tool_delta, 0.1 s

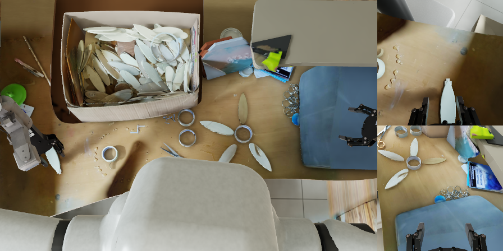R 416 869 227, -61 71 36, 34 -18 92, 69. L -387 979 157, 26 87 -42, -86 1 -51, 47. Camera 1021, 0 97 25, 100 0 0

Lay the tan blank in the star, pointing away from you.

R500500500500500500501 L499504501500500500501
